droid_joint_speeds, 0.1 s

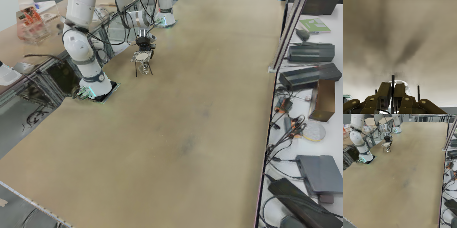R joints 50 36 30 -122 -39 97 2, 160 313 31, 29 -73 -62, 94 34 4, 4. Camera 858 -592 752, -34 56 -75, 91 40 -11

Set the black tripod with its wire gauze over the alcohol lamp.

[-0.01, -0.02, 0.01, -0.01, 0.01, -0.01, -0.01, 1.00]
